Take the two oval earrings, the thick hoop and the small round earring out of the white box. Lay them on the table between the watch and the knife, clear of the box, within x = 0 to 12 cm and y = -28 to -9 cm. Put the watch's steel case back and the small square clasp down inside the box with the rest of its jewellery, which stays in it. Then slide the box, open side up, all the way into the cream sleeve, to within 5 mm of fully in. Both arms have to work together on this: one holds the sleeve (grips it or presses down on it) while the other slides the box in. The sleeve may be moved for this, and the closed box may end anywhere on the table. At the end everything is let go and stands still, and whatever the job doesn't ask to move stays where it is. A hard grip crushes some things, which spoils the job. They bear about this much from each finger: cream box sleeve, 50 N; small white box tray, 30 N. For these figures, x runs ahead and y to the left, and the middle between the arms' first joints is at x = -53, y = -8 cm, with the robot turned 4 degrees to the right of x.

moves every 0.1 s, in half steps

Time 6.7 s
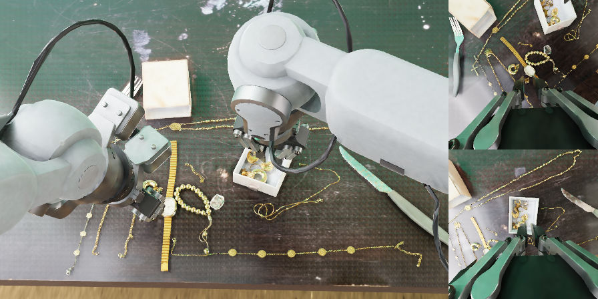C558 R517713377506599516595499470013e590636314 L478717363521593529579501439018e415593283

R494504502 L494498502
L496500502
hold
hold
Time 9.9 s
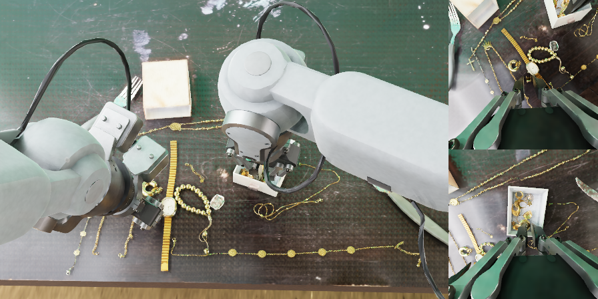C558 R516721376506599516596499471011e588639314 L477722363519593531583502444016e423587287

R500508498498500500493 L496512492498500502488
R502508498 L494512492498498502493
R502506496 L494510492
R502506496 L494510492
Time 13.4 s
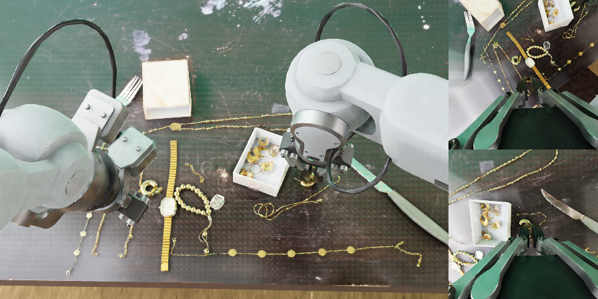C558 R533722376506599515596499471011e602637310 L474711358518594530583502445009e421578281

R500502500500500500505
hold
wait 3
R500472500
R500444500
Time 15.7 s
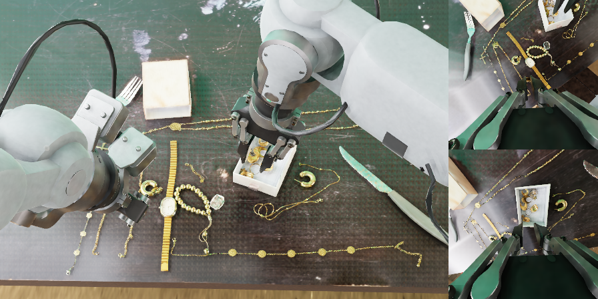C558 R511713376486599499590512457026e589642313 L474711358518594530583502445009e421578281

Re496510498
Re498510498
R496498500
hold
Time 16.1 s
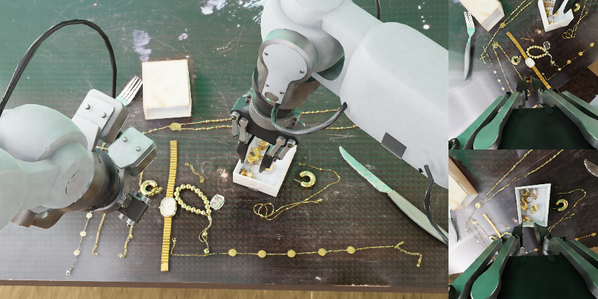C558 R511713376485599499589513457026e588643312 L474711358518594530583502445009e421578281

hold
hold
hold
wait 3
R500520498
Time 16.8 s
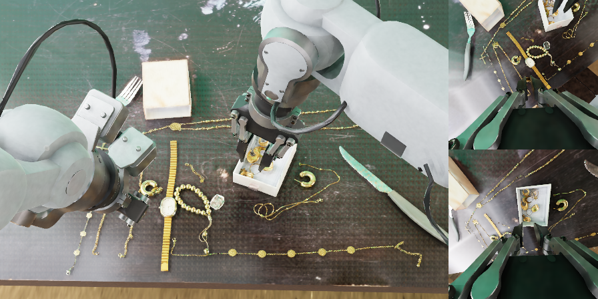C558 R511713376485599499589513457026e588644312 L474711358518594530583502445008e421578281

R498538498
R494538500
R492526502
R494518502
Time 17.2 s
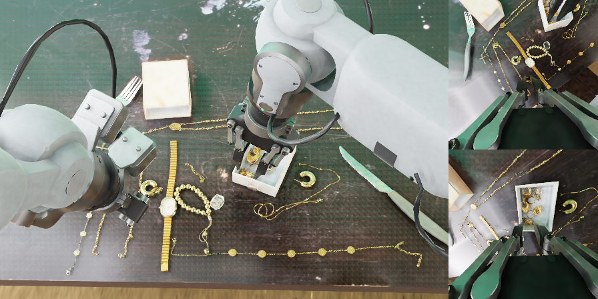C558 R510718376485599499589513457026e587646312 L474711358518594530583502445008e421578281

R500518500e494518494
R502516498e496520494
R498512496
R498508500
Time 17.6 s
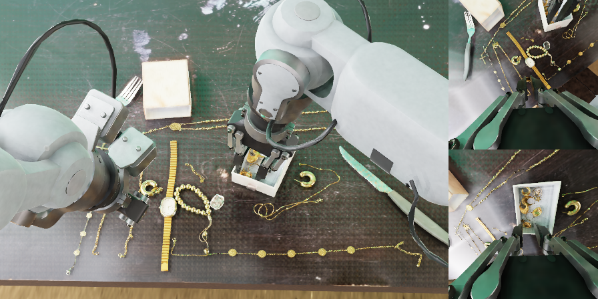C558 R510721376485599499589513457026e586648311 L474711358518594530583502445008e421578281

R498506500
R500506500500500500485
R500506500500498500485
R500506498500500500489
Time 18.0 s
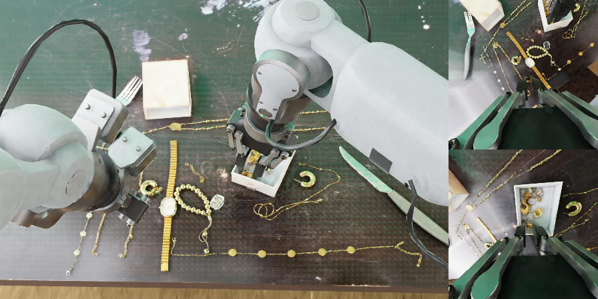C558 R510721377485599499590513457018e586648311 L474711358518594530583502445008e421578281

R500504498500500500494
R500504498500500500494
R500504498500500500494
R504496500500500500504
R506490502
R508474504
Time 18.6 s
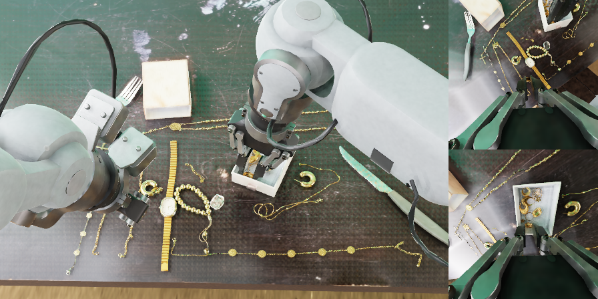C558 R510720376485599498590513457018e586648311 L474711358518594530583502445008e421578280

R510460509
R506456508
R502458506
R500474504
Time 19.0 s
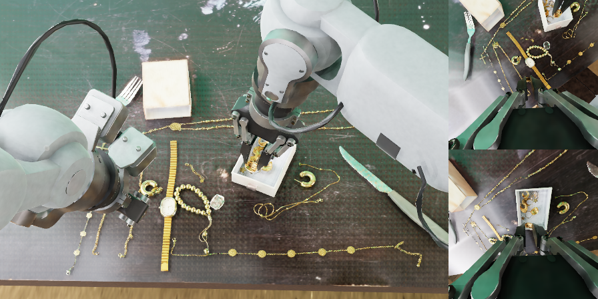C558 R511714377485599498590513458018e587645312 L474711358518594530583502445008e421578280

R500486504
R502494502
R502494500
R502496502
R500496502
R500496502
hold
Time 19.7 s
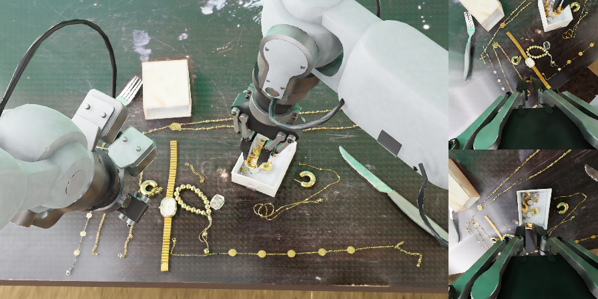C558 R511713378485599499590513458018e587645312 L474711358518594530583502445008e421578280

hold
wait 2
R493500476
R489500453
R482508439
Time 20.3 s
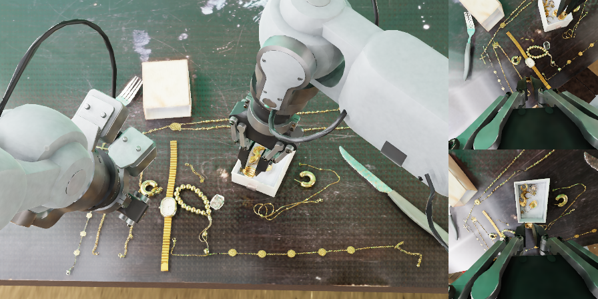C558 R510712372485599499589513456018e589646311 L474711358518594530583502445008e421578280

R482514437
R488530459
R495542482
R500540492
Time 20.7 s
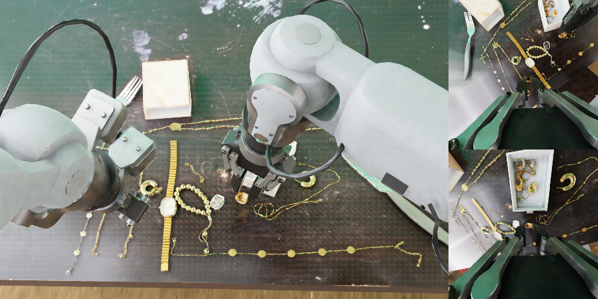C558 R508717366485599499589513457018e591650309 L474711358518594530583502445008e421578280

R500532496
R500522498
R500518498
R498512498
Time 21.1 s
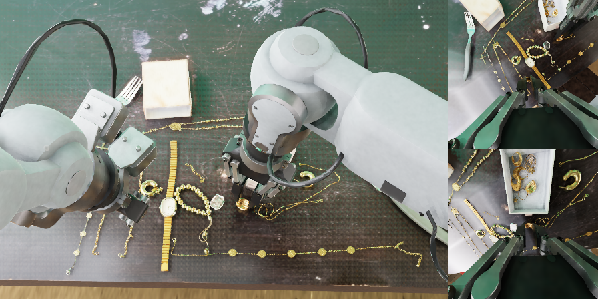C558 R509721366485599499589513457018e592651309 L474711358518594530583502445008e421578280

R498510498
R496506498500498500514
R498506496500498500507
R498506498
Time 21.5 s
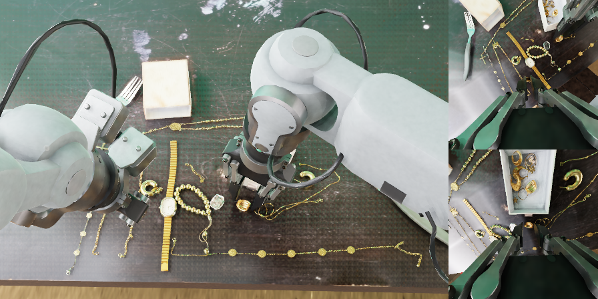C558 R508721366485599499590513458026e591651309 L474711358518594530583502445008e421578280

R498506496
R498504498
R498504498
R498476498
R500448498
R506446532508500494494
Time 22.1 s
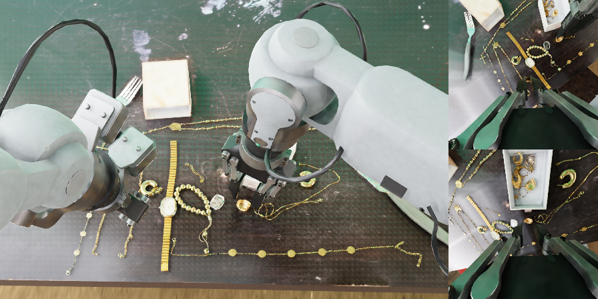C558 R509716366486599499590512458024e591649310 L474711358518594530583502445008e421578280

R516464563517498491494
R517482555513498489500
R517490553513498489500
R515494555515498489500
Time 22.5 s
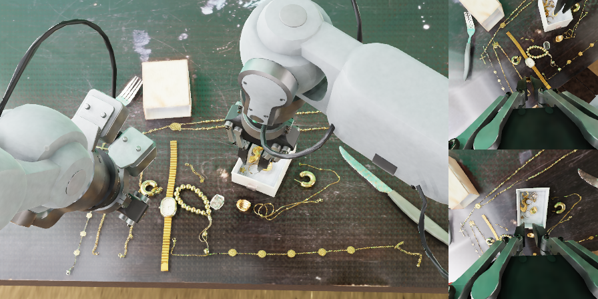C558 R512713377494599509591510461020e588645312 L474711358518594530583502445008e421578280

R515496551513498491500
R512496541508498492500e491470510
R510496533508500494500e495470510
R511496525506500494500
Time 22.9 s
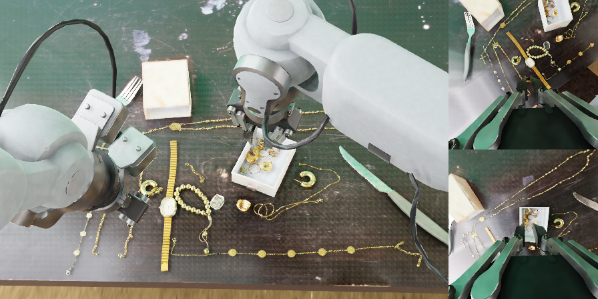C558 R514713385498599516592507462020e586641314 L474711358518594530583502445008e421578280

R507498518504500496500
R505496518504500498500
R505496518504498498500
R503496518504498496500
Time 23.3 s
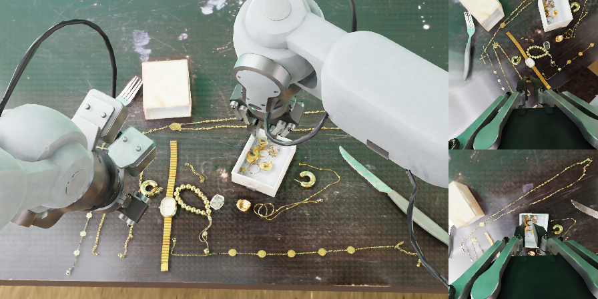C558 R515713388500598518593506463020e585640314 L474711358518594530583502445008e421578280

R503496516e494482506
R503496516504500498500e498480506
R507494514
R504496506
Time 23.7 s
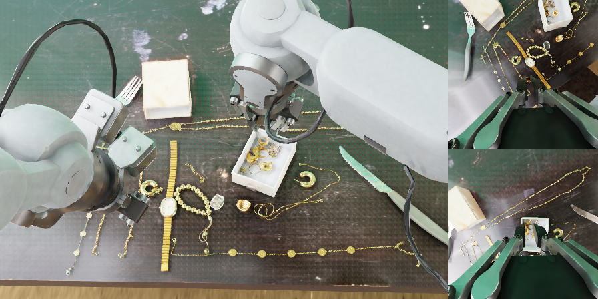C558 R516713390502598520593506463020e584637315 L474711358518594530583502445008e421578280

R502496504
R502496504
R502496504
R500496502
hold
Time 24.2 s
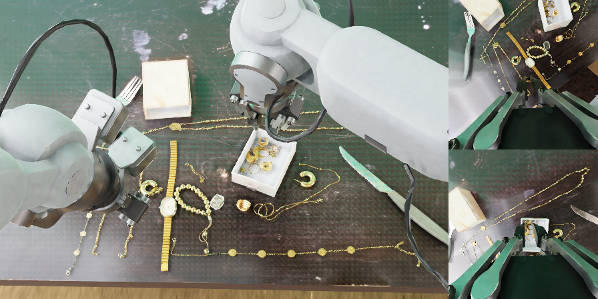C558 R516712390502598520593506463020e584637315 L474711358518594530583502445008e421578280

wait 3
R502516500
R502534502500504500500
R500538498
R496528496
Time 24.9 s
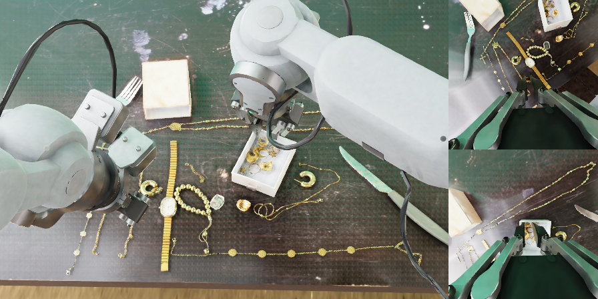C558 R516717391502598520592506461020e584639314 L474711358518594530583502445008e421578280

R496518500
R498520498
R498518496
R496516496
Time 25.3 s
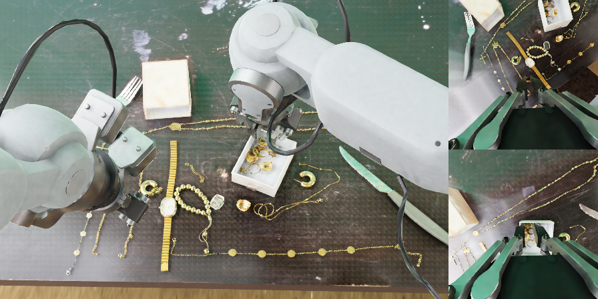C558 R516720391502598521592506461020e583640314 L474711358518594530583502445008e421578280

R498510498
R498508498
R498506498500498500489
R498504498500498498489
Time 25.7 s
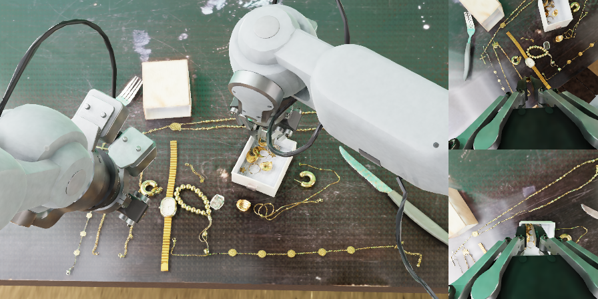C558 R516721391502598521592506462014e583641314 L474711358518594530583502445008e421578280

R498504496500500500493
R498504496
R498504496
R498504498
R500496496498500500505
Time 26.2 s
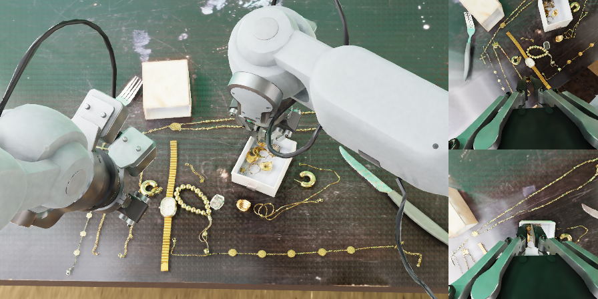C558 R516721391502598521592506462013e583640314 L474711358518594530583502445008e421578280

R500488494
R502474494
R502462498
R502456504
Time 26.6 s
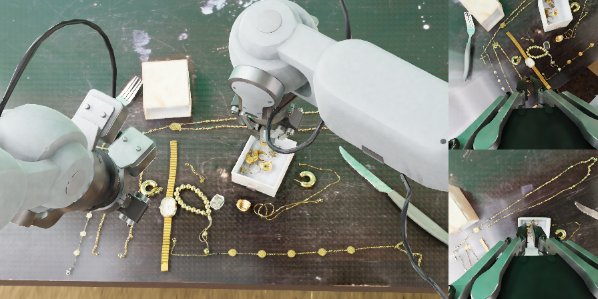C558 R516717389502598519592505462013e584639314 L474711358518594530583502445008e421578280

R500458504
R502472504
R500486504
R502494502
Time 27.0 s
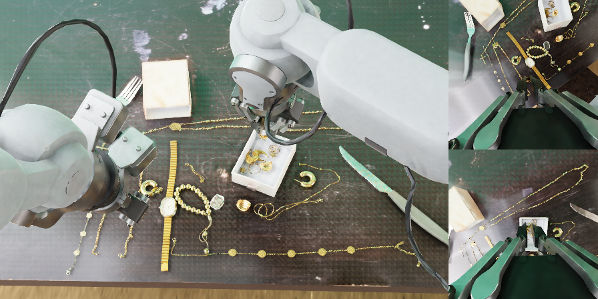C558 R516713389502598520592506462013e585638315 L474711358518594530583502445008e421578280

R502494502
R502494502
R502494504
R500494504
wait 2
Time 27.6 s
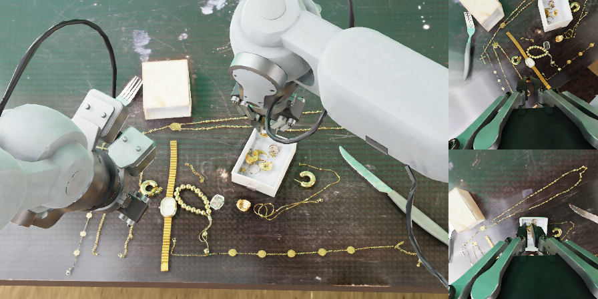C558 R516712390502598520592506462013e584637315 L474711358518594530583502445008e421578280

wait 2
R473500486
R445500473
R453502479
R459506480
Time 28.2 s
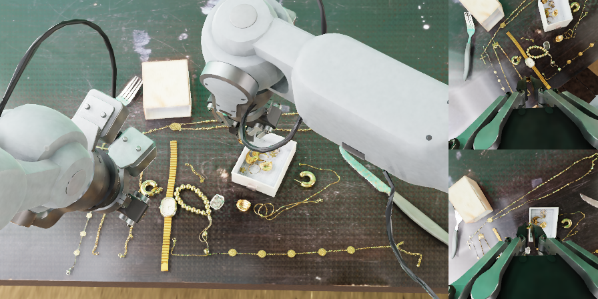C558 R508712386502598520592506461013e580638315 L474711358518594530583502445008e421578280

R451510475
R444510471
R471526482
R494544494
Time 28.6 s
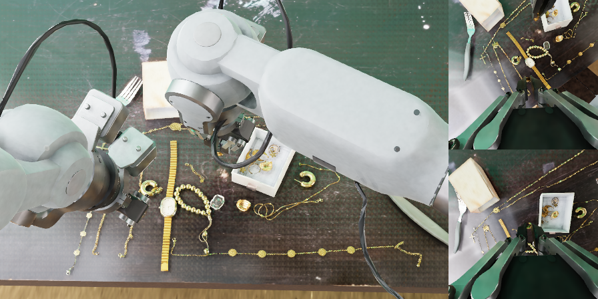C558 R500715383502598520592506461013e574639315 L474711358518594530583502445008e421578280

R498546496
R498534496
R500522500
R500518498
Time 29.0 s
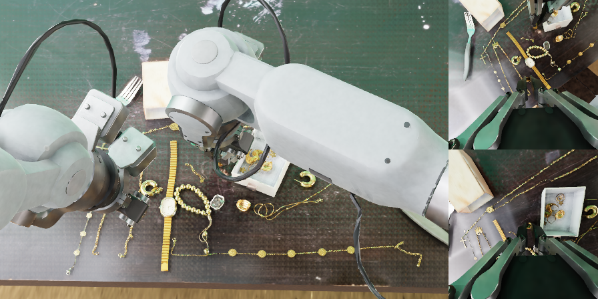C558 R500720382502598520592506461013e574641315 L474711358518594530583502445008e421578280

R500512498
R500508498e502492502
R500506500502498500514e502492502
R502504500502498498511
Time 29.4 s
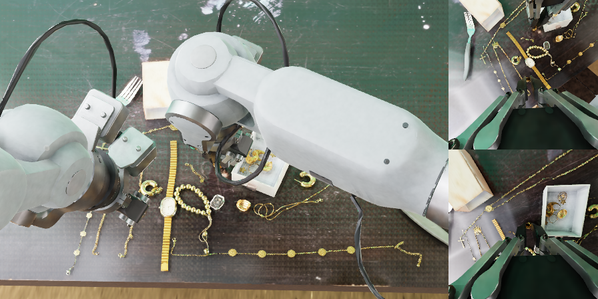C558 R500721382502598520592506462019e574641315 L474711358518594530583502445008e421578280

R502504500500500498507
hold
hold
hold
R500474498
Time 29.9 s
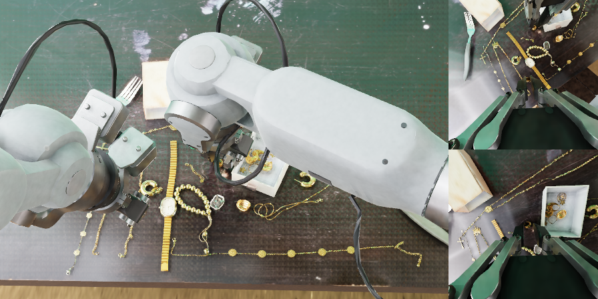C558 R500721382503598520592505462023e574640315 L474711358518594530583502445008e421578280

R502446498
R508446504500512502500
R514462505498524504500
R520484499496532502500
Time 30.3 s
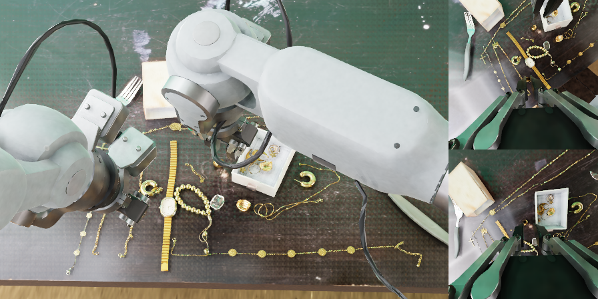C558 R502713382504598518587506451023e574637315 L474711358518594530583502445008e421578280

R522490501494536502500
R520496499494536504500
R520496501494538504500
R522498499494538504500
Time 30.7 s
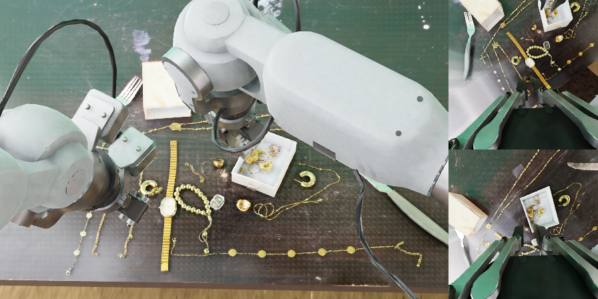C558 R507713381506599513570505429023e574637316 L474711358518594530583502445008e421578280

R522498499494538504500
R524496499494538502500
R530496504494538500500
R520498505498522500500
